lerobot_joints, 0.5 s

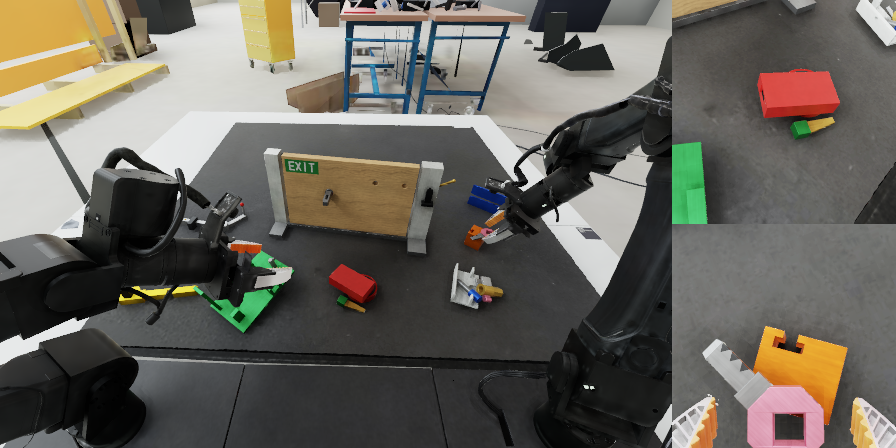R joints -15 116 75 -47 -29 -86, 377 -333 53, 21 44 -87, 91 -41 1, 55. L joints -29 33 15 -14 21 -2, 184 107 154, 49 -71 -50, -72 -65 22, 90. Camera -123 -2 487, 76 2 -65, 2 -100 0
{"right_j1.pos": -15.3, "right_j2.pos": 115.8, "right_j3.pos": 74.9, "right_j4.pos": -47.2, "right_j5.pos": -28.9, "right_j6.pos": -86.0, "right_grip.pos": 61, "left_j1.pos": -28.8, "left_j2.pos": 33.4, "left_j3.pos": 15.5, "left_j4.pos": -14.1, "left_j5.pos": 21.3, "left_j6.pos": -1.5, "left_grip.pos": 100}

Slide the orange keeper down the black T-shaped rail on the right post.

{"right_j1.pos": -15.3, "right_j2.pos": 115.1, "right_j3.pos": 76.0, "right_j4.pos": -50.6, "right_j5.pos": -28.9, "right_j6.pos": -85.9, "right_grip.pos": 16, "left_j1.pos": -28.8, "left_j2.pos": 33.4, "left_j3.pos": 15.5, "left_j4.pos": -14.1, "left_j5.pos": 21.3, "left_j6.pos": -1.5, "left_grip.pos": 100}
